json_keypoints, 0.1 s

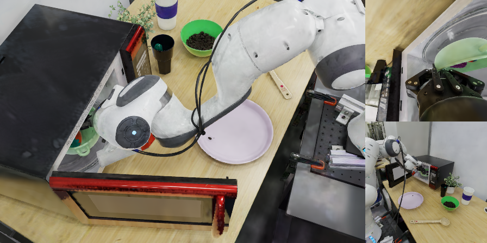R 767 276 124, 61 -39 -69, 63 76 13, 9. Camera 339 714 972, 19 -50 -84, -94 -35 0
{"arm": {"points": [693.6, 322.0, 207.2, 758.1, 264.6, 122.5, 776.4, 286.7, 126.4]}}

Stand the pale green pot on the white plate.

{"arm": {"points": [685.3, 320.1, 210.1, 752.7, 266.6, 125.9, 765.3, 281.9, 128.6]}}
